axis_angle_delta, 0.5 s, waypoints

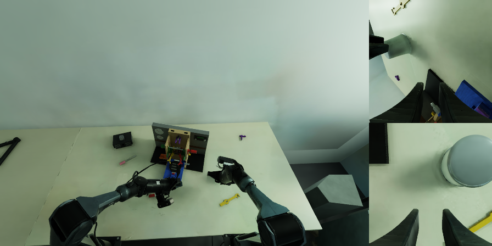R 275 -248 102, 24 5 -97, -24 -96 -11, 26. L 247 -28 123, 25 -73 -64, 4 67 -74, 19. Camera -54 -41 936, 66 -3 -75, -3 -100 1

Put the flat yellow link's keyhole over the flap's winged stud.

right position: -4.9 -5.2 -3.0; rotation: 0.08 0.29 -0.95 37.4
left position: 0.0 0.0 0.0; rotation: 0.38 -0.93 -0.03 0.1; gripper: 1.9
